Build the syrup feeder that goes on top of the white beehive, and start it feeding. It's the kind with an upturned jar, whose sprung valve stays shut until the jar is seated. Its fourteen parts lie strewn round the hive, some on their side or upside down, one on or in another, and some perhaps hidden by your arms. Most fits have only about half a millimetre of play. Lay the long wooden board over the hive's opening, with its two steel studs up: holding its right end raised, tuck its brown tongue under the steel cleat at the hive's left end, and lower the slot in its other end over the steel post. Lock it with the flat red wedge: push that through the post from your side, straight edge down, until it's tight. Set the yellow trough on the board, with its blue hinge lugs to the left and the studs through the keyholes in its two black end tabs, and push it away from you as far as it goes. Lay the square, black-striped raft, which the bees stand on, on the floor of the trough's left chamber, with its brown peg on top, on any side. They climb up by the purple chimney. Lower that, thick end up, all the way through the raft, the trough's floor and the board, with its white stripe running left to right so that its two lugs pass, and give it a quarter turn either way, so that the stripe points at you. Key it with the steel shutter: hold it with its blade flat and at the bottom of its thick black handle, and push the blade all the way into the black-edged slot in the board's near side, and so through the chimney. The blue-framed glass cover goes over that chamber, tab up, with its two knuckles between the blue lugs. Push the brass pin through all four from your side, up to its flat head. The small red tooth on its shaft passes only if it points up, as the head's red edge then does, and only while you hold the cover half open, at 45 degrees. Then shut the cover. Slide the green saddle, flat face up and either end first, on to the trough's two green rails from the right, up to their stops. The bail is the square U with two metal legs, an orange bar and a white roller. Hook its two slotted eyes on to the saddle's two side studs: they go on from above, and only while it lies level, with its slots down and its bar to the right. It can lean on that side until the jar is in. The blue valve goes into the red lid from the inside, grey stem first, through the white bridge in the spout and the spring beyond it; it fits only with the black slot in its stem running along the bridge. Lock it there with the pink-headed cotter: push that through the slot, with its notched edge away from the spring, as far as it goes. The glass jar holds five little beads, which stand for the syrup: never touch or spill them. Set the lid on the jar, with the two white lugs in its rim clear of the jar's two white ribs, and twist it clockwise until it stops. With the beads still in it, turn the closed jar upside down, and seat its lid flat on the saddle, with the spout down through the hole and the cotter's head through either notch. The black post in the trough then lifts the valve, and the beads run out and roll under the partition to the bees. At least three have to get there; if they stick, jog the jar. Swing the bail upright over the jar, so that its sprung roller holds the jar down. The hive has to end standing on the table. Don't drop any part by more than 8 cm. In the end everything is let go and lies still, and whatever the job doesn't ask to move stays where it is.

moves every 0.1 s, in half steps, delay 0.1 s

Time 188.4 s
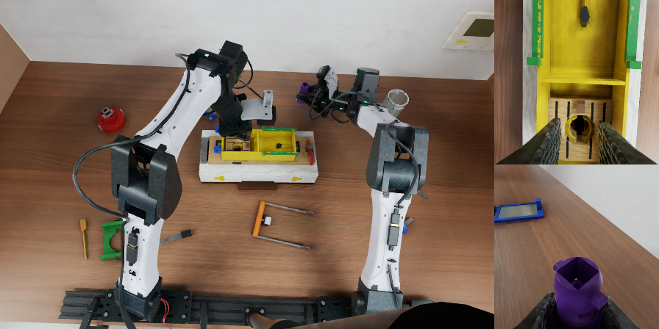C563 R546692410415528544547506588028 L505672360536593498501498400024

R541442489481500509490 L439410488518496499507
R543430491485500509490 L433408493520496501507
R537426491487500509490 L431416491518496503500
R527424488489500509490 L433422491518496503500
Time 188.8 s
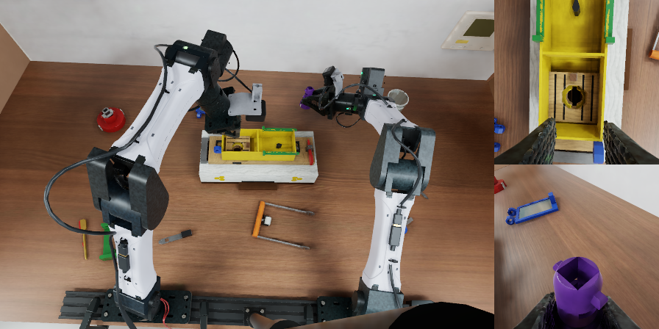C563 R550691405413532537546527585028 L498660356537593504501504400030

R521424486488500507490 L435418493520496503500
R519428485486500507490 L435410491522494500500
R515428485488500507490 L437404491526494500507
R513432483488500507490 L439400488530494500507
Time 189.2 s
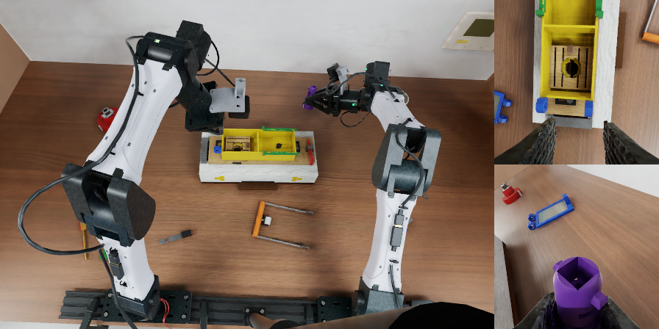C563 R550687402411534531544542580028 L490652353535593507502507400030

R513434481486500507490 L439402486530494500500
R509434481486500505490 L440404480532492500500
R505436482486500505490 L438408478532490500500
R503442480484502505490 L440410472530490500500
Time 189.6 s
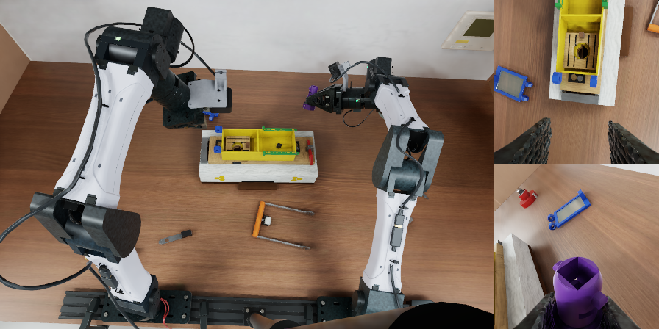C563 R549681396410535524541557571028 L481638350536591521506521402037

R496446476482502505490 L441420464530488498507
R494444472478502506490 L443426460532486496507
R494438476480502505490 L447436458530486496500
R488434471478502504490 L454448447533486492507
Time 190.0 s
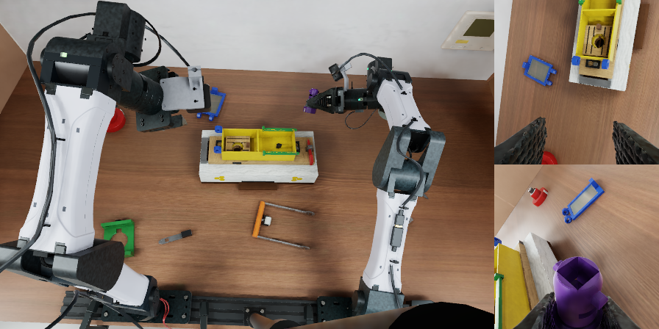C563 R549679392409536519540568561028 L473627345536586536511534407043

R479434461470502504490 L464462442535484487507
R469436454464502503490 L479484433535484481510
R462438453464502501490 L495498430534482477507
R462444453464502499490 L515528435528482472509
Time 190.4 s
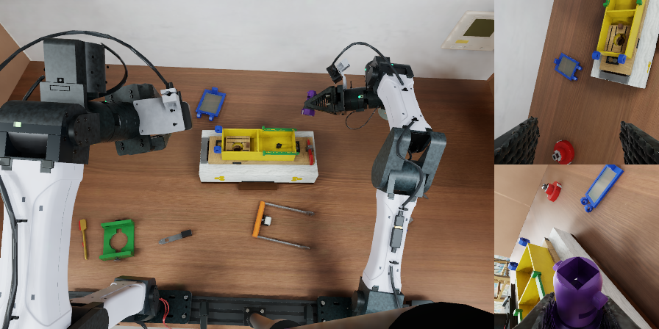C563 R546673385408537511538580546028 L467620336536574557519554418053

R464452448462502499490 L528548444522480470506
R473468458468502498490 L525548460510482475500
R475478460468504496490 L524556472504480478500
R475482458468504496490 L529558484505478480500
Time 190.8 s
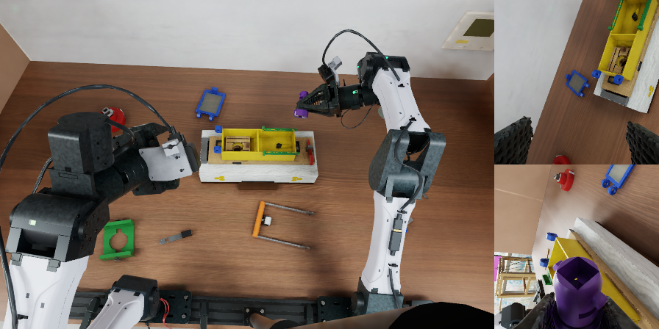C563 R538666377407538503537588529028 L473625324543554573531567432061

R470478452464504495490 L533570484503478480500
R466474450464504495490 L529570490503474482500
R462474449464504495490 L526568494505472482500
R464476448464504495490 L524564496505470482500
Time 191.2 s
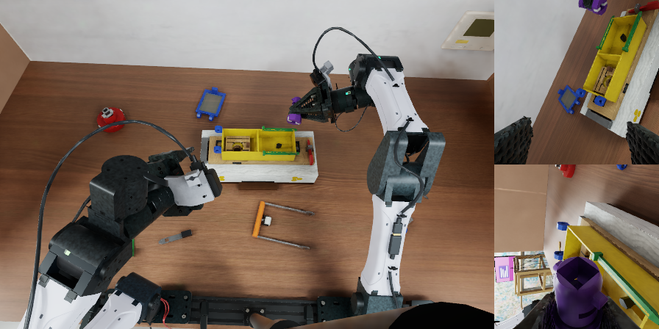C563 R534664372408539498538591516028 L481634320547546575536568436061

R458476443457504493490 L513558519501470488500
R451478437453504491490 L505546542499470492500
R460482449461504491490 L495530544500476494500
R458482447461504491490 L492524527496484498500
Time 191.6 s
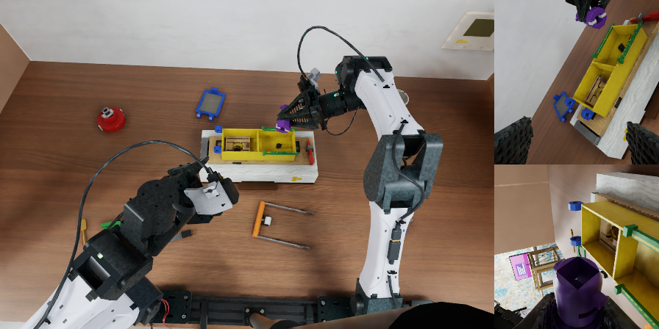C563 R525660362409540489541591497028 L488644321545539580546567442061

R456482445459506489490 L489512513496488498500
R462484451463506491490 L491500511500490498500
R454482449463506489490 L491500511500490498500
R452484447461506489490 L491500511500490498500
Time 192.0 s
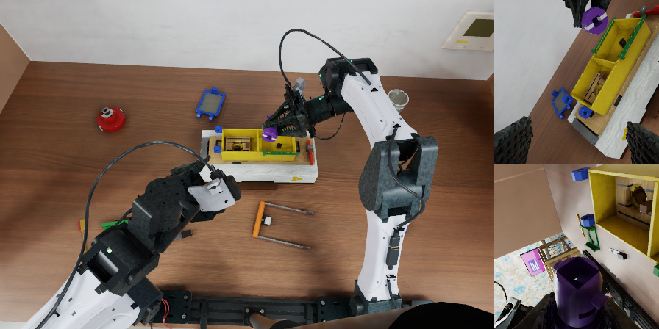C563 R516658354411541481544588480028 L489646323544540581547566442061

R454486449463506489490 L491502509498490498500
R450488447463506489490 L493502509498492498500
R446488450463508487490 L494500506
R446490450463508487490 L496498502
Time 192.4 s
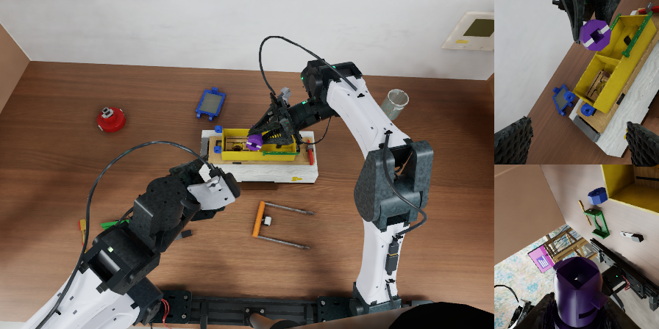C563 R507656347412541475548582467028 L488646323541540582549566443061

R465492462469508488490
R474494470473508488490
R476498478477508490490
R472498476479506491490
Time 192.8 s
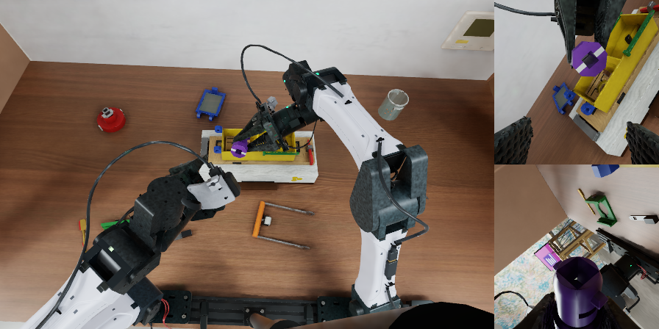C563 R500655342414541471550575457028 L488646324540540582550565443061

R474496476481504491490
R482496479485504493490
R487496483489504493490
R491496485492504495490
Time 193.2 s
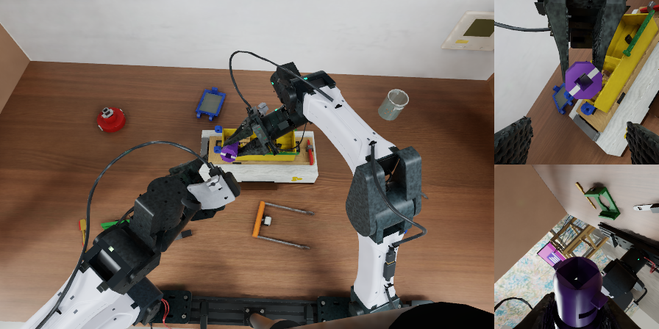C563 R494655338415541468552569450028 L488646324540540582550565443061

R491496485492504495490
R491496487492504495490
R491496487492504495490
R495498488494504494490
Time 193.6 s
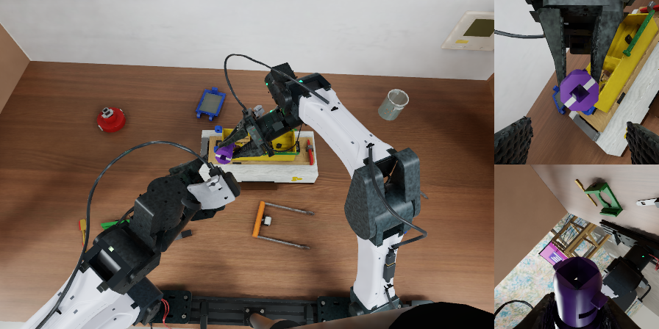C563 R492655337415541467553567448028 L488646324540540582550565443061

R501498492496502496490
R504498494
R506498496
R506498496
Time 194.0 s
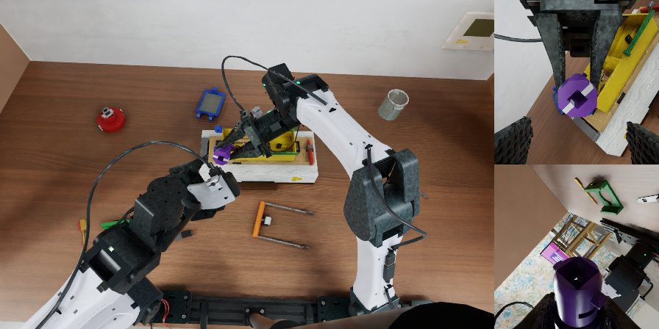C563 R491655336415541467553566446028 L488647324540540582550565443061

R506498496
R506498496
R504498496
R504500498
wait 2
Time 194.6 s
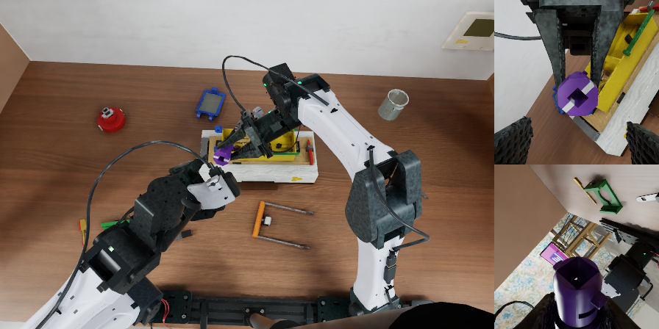C563 R491654336415542467553565446028 L488647324540540582550565443061

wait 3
L505502508
L507504516502498498500
L510508521502496498500
L508516524500494500500
L506522522498494500500
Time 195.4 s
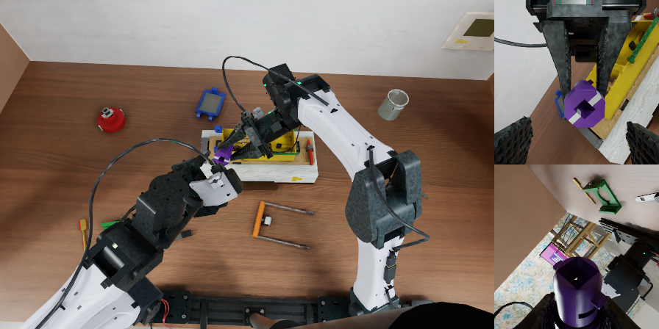C563 R491654335415542467553565446028 L489645325541538583551566445061

L504526522498492500500
L503528520496494500500
L501532520494494500500
L499534516494494502500
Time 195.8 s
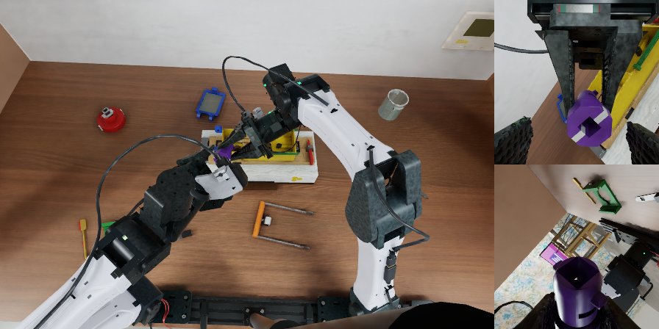C563 R491654335415542467553565446028 L491645329540536584552566446061

L501532514496496500500
L501530514
L499534514494498502500
L499540508492498505500
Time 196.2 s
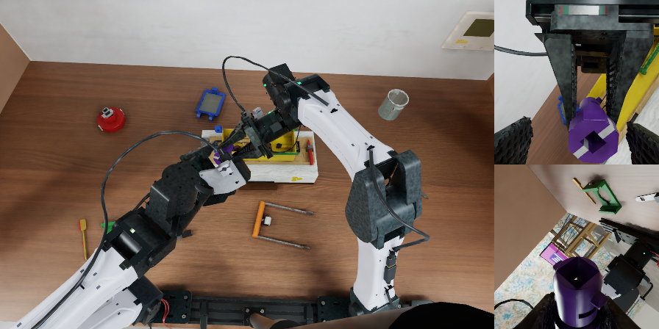C563 R491654335415542467553565446028 L492646332539536585553566447061

L498536502494498502500
L498530498
L498532498494500502500
L498534498492500503500
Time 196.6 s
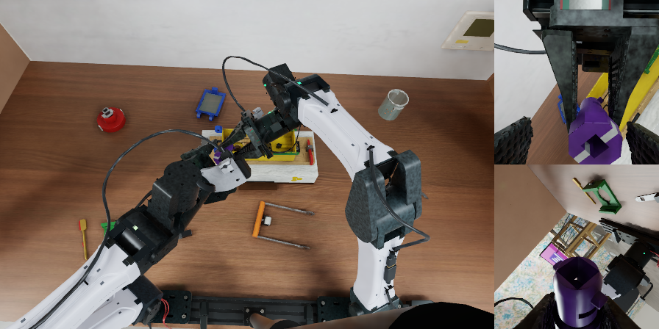C563 R491654335415542467553565446028 L492647333538536585554566447061

L498534498494500502500
L498528498494500502500
L498518498
L500508500
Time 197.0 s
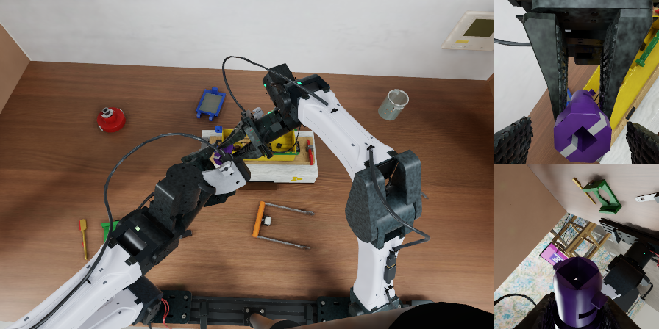C563 R491654335415542467553565446028 L492650333538538584553566446061

L500506500
L500504498
hold
hold
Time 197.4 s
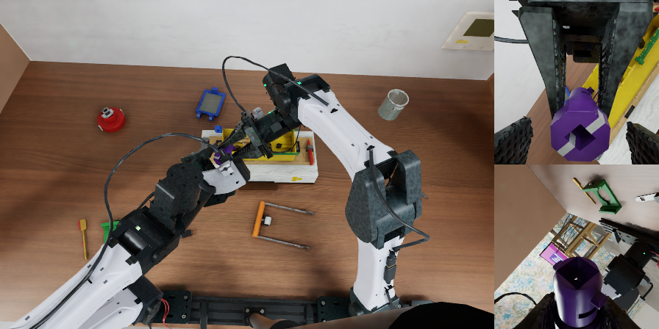C563 R491654335415542467553565446028 L492651333538539584553565446061

L500500500500500500460
L500500500500500500460
L500500500500500500460
L500500500500500500467
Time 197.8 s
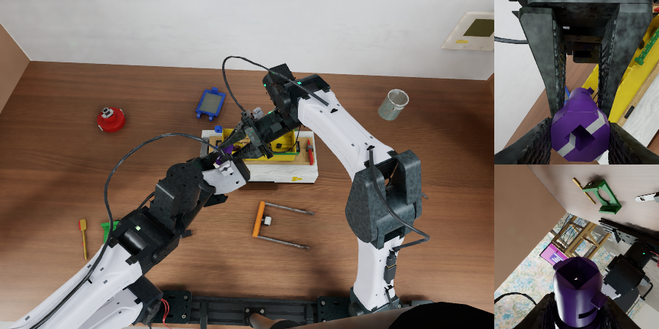C563 R491655335415542467553565446028 L492651333538539584553565446034

L500500500500500500468
L500500500500500500467
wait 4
R500500500500500500517
R500500500500500500517
R500500500500500500514
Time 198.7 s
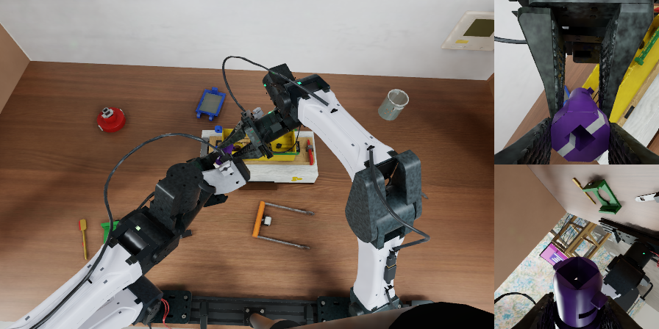C563 R491655335415542467553565446036 L492651333538539584553565446034

hold
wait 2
R510494503
R523490508500502500500
R535482517
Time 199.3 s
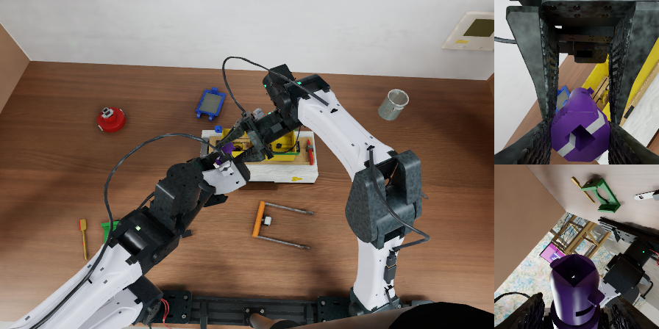C563 R492655334416542466554563444043 L492651333538539584553565445034

R546472531508502503500
R552474532522498500500
R554490526532492496500
R547512511541486487500 L483494519486496503490
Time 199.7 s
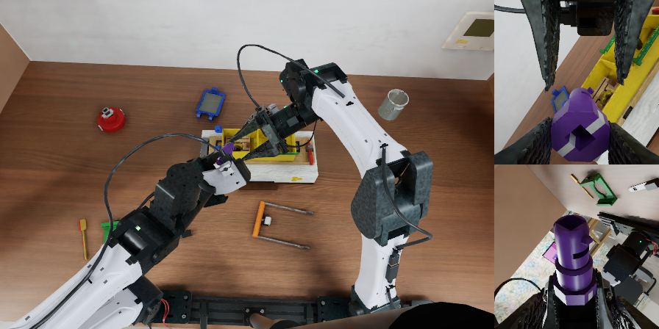C563 R500649335416543467554562443043 L492651333539539583553565445034

R540524501551482480500 L469488538470496506490
R537524487554482476500 L476464556464496503490
R541520479554482474500 L496440560470500496490
R543520479554482472500 L512446557471500494490
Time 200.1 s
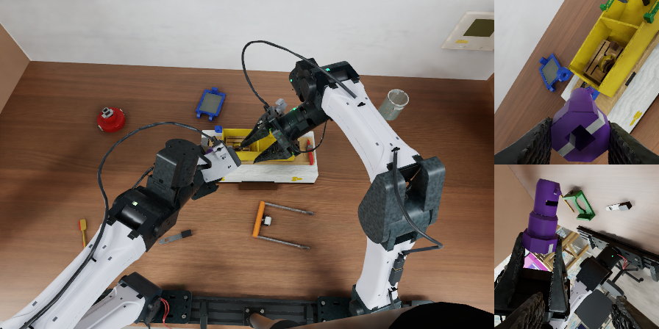C563 R506651334422555471562568461043 L484655338528560575552556435034

R543528481552482470500 L516460557469498494490
R543532481550484468500 L520470557468496494490
R543532479550484468500 L522474557468492494490
R541530479550482468500 L530482554468490494490
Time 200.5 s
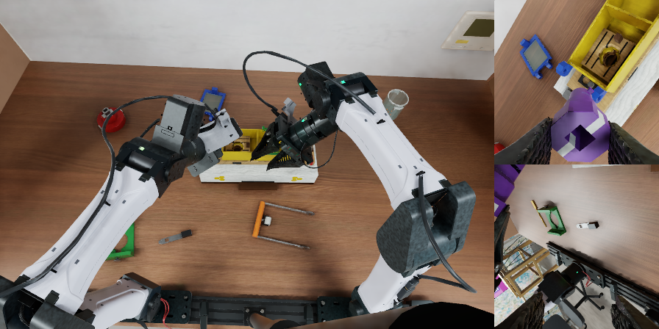C563 R513653330431570483572567483043 L484655346523578558553540425034

R543528481550482468500 L534486554468488494490
R543528483550482466500 L538494551467486492490
R543528483550484466500 L542500551468484494490
R543526483550484466500 L545506545468482494490
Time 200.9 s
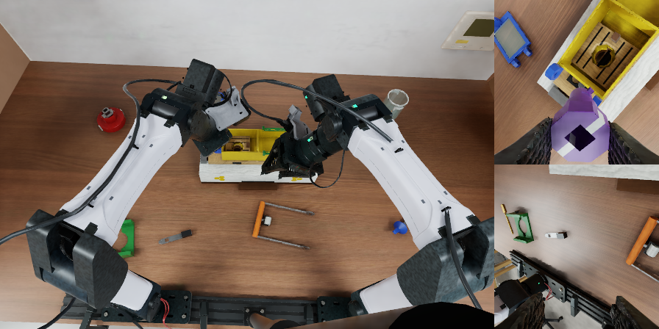C563 R519656325441581497581559505043 L488658352517591538558522422034

R545526485548484466500 L551510544469482494490
R545526487548486466500 L561518538469480494490
R545526489548486466500 L569524533469480494490
R534522496534490471500 L560514522481488493490
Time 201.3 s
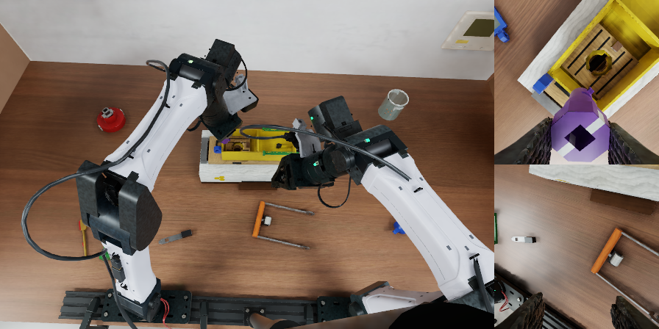C563 R525659321451586514586545525043 L492663358511598518566506426034

R534520496534490471500 L545520515493492492490
R534522498536490471500 L529520510499496492490
R530518496530492476500 L525516508502498494490
R530512500530492476500 L518518497
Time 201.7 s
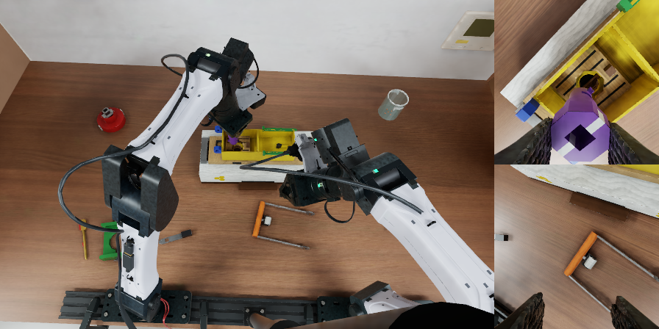C563 R528661318458587525588532535043 L497667360512598513571501429034

R530516500530494476500 L516512495
R530516498530494476500 L518510495
R524510502523496480500 L518508497
R520510505519496483500 L518508495498504496490
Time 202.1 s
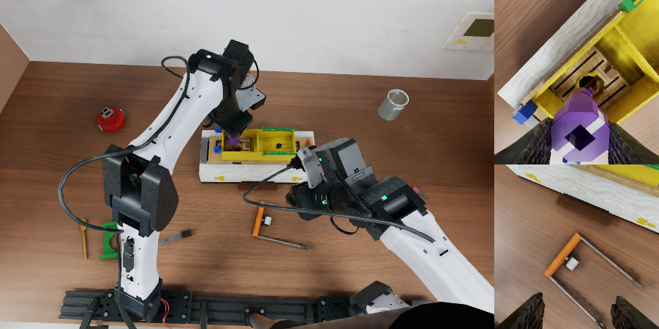C563 R532662315464585537588518544043 L497668360512598513572501430034

R518512505519496483500 L514508497
R518512503519496483500 L508508497
R518508503521496482500 L504504500
R520508503521498482500
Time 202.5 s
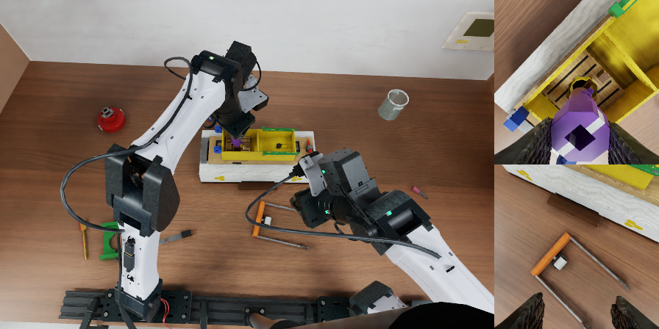C563 R535663314467584543587510548043 L499669360514598512571499429034

R516508505517498485500
R513506509511500487500
R507506512507502489500
R505506510503502492500
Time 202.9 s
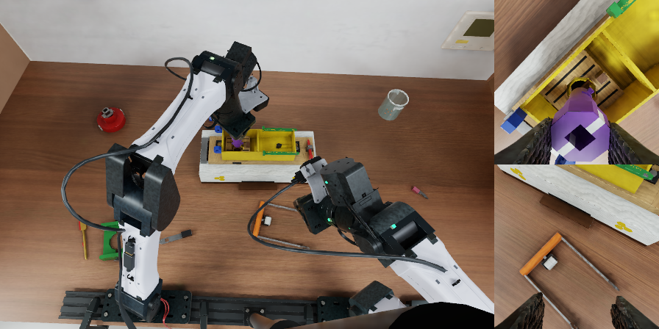C563 R536664313469582548587503550043 L499669360514598512571499429034

R505504510504502494500
R505504510504502494500
R503504508502502494500
R502506504
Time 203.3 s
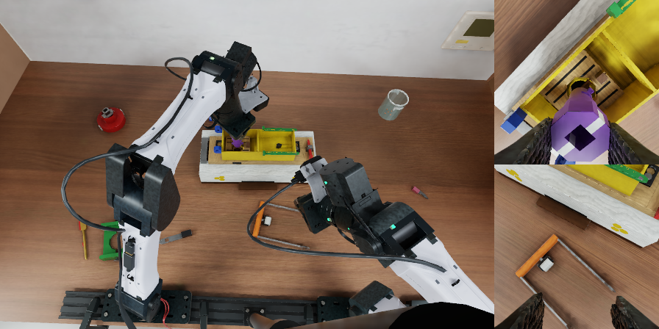C563 R537663314470581550587502549043 L499669360514598512571499429034

R500504504
hold
hold
hold
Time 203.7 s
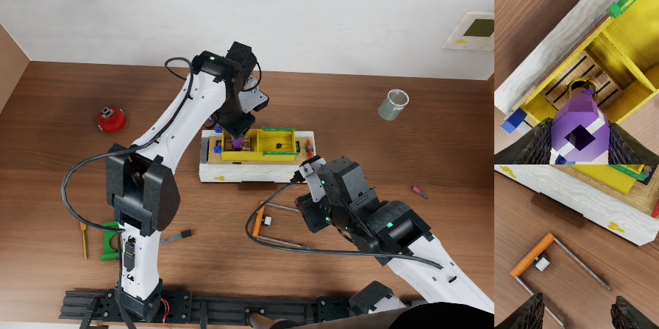C563 R537664314473582550587499549043 L499669360514598512571499429034

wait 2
L500504500
L500508500502502502490
L500514500
L498520496
L494520494
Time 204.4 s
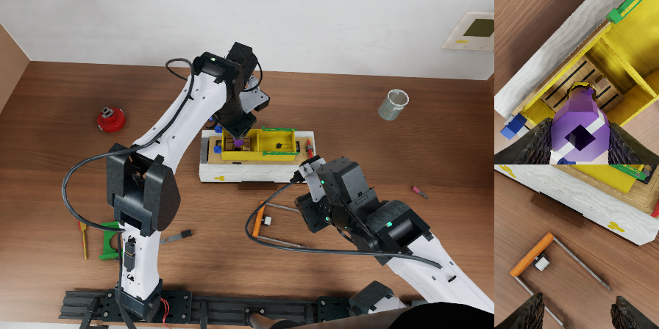C563 R537665314473582550587499549043 L500670361514598513570499429034

L494518494
L494512494
L494504494
L494500494
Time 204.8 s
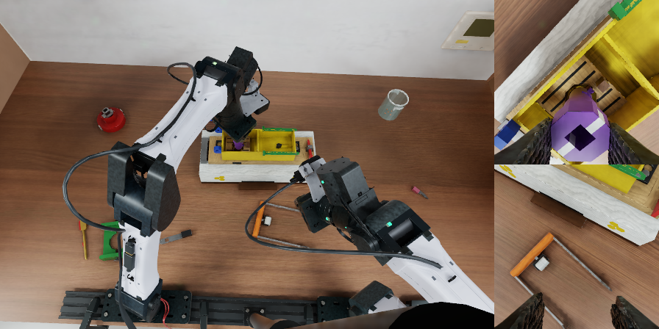C563 R537665314473582550587499549043 L500673360514598512570499429034

L494500496
L494500496
L494498496
L494496496
L496492498
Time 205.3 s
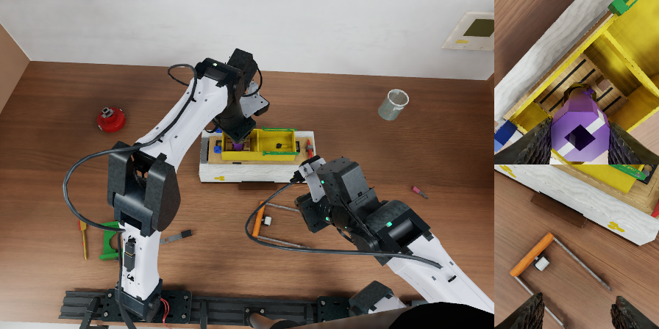C563 R537665314473582550587499549043 L499674360513598511570499429033

L496490500
L498488500
L498490500
L498490500
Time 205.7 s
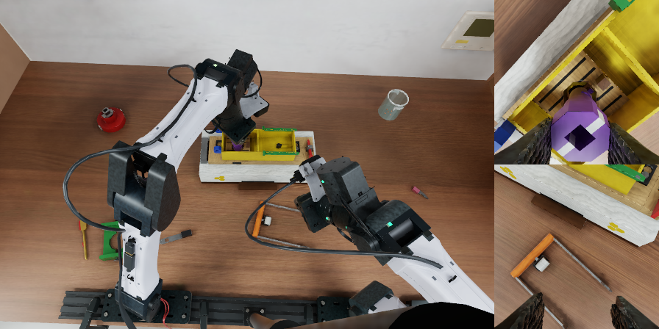C563 R537664314473582550587499549043 L499674360513599511570499429033

L500490500
L500494500
hold
hold
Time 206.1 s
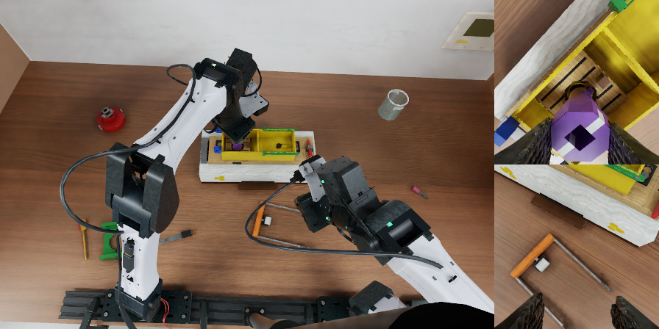C563 R537664314473582550587499549043 L499673360513598512570499429033

hold
L500500502
hold
L500502502
L498504502
L498506502
L498510502
L498512500
L498512498
L498510498
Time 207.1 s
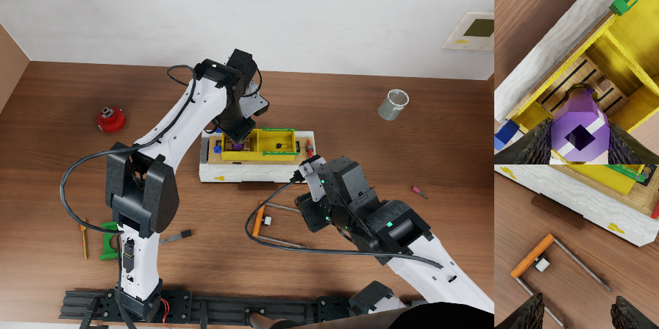C563 R537664314473582550587499549043 L499673360514598513570500428033

L498510498
L498510500
L498510498
L498510498
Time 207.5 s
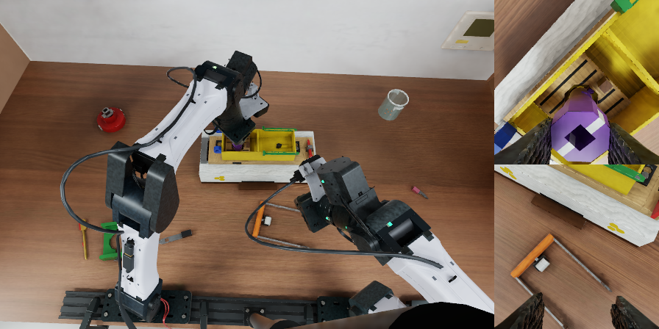C563 R537664314473582550587499549043 L499675360513598512570500428033

L498510500
L498506500
L498506500
L498504500
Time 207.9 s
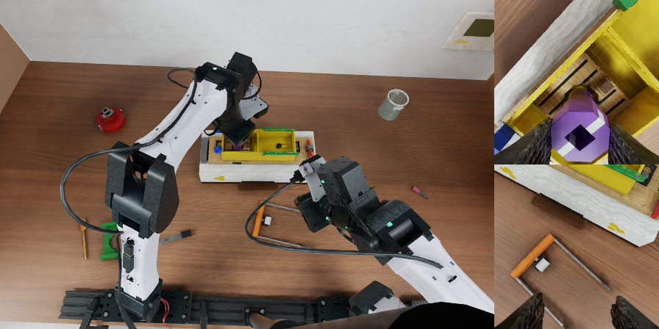C563 R537664314473582550587499549043 L499675360513598512570500429033

L498504500
hold
hold
L498504500
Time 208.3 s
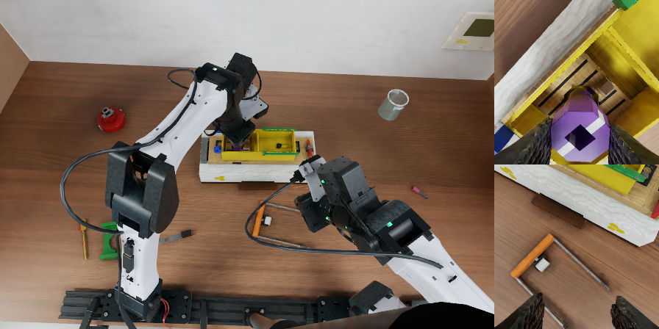C563 R537664314473582550587499549043 L499676360513598512570500429033

L498508500
L498510500
L498510500
L498508500
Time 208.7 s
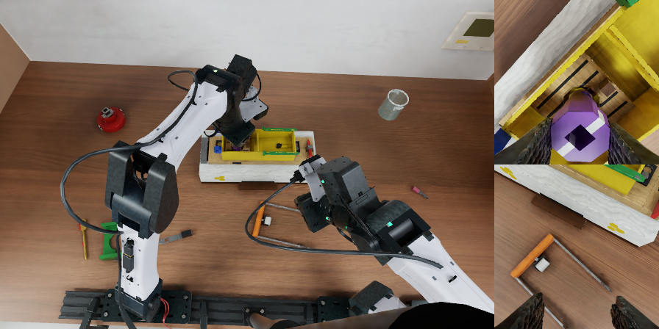C563 R537664314473582550587499549043 L499677360513598512570500428033

L498508500
L500508500
L500508500
L498508500
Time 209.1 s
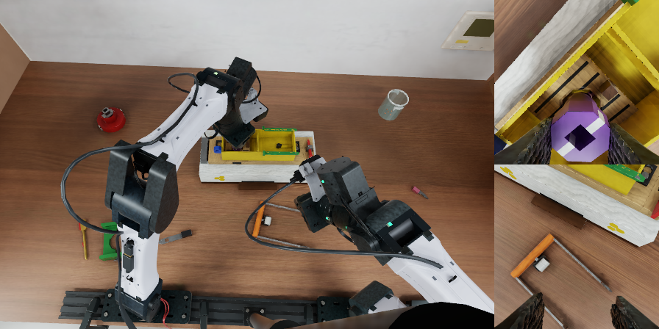C563 R537664314473582550587499549043 L499679360513598512570500428033

L498508500
L498508500
L500508500
L500508500
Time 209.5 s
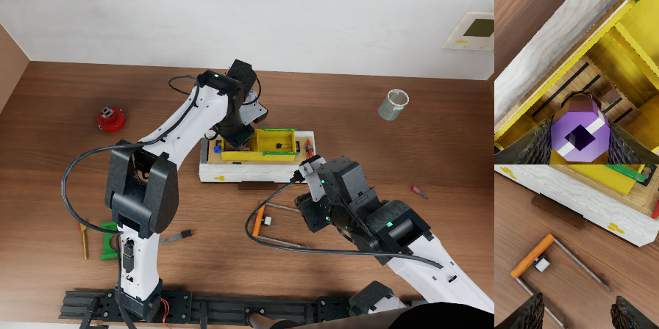C563 R537664314473582550587499549043 L499681360513598512570500428033

L498508500
L498504500
L498504500
hold
